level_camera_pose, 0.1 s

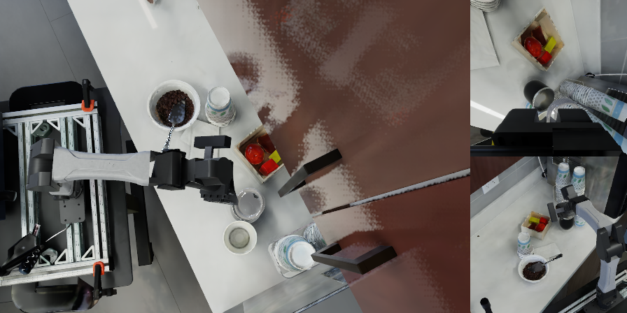R 4 1066 88, 58 82 -4, 81 -58 -10, 6. Camera 1246, 1 98 19, 100 -1 0
R501767272558582496581442490006

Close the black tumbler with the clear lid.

R502769272555584496583445491000
